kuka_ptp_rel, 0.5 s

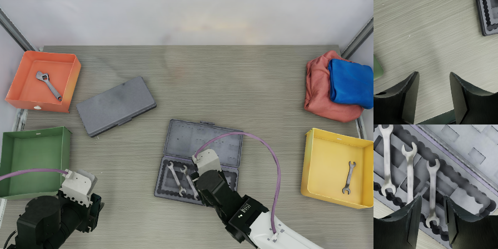R joints 46 91 44 -2 12 14, 270 -59 48, 58 31 -75, 47 -88 0, 31. L joints -17 39 32 -36 3 5, 211 238 134, 68 -27 -68, -37 -93 0, 45. Camera 135 -7 863, 37 1 -93, 1 -100 0

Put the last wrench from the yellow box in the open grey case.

R: PTP_REL {A1 -15.38, A2 -17.60, A3 -1.81, A4 -17.60, A5 2.42, A6 -1.81}
R: GRIP(31.4)
L: GRIP(44.4)
